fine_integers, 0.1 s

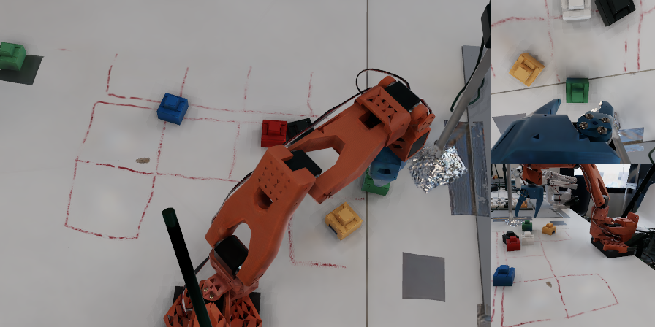R 179 -189 49, -1 -4 -100, 99 -17 -1, 46. Camera -212 -52 763, 47 4 -88, 8 -100 0
17875,-18868,4906,23837,20088,-608,4559

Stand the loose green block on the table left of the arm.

17749,-18951,4722,23933,20063,-614,4638
